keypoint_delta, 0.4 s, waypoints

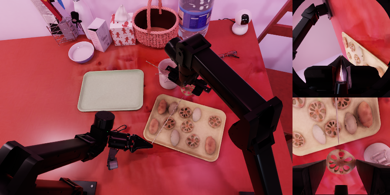R 98 637 389, 8 99 11, -78 0 63, 56. L -49 681 186, 94 31 -12, -26 91 33, 1. Camera 778, -8 87 49, 100 9 0

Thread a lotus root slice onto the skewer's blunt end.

R497504498499500499506502493 L500500500501496499499504502
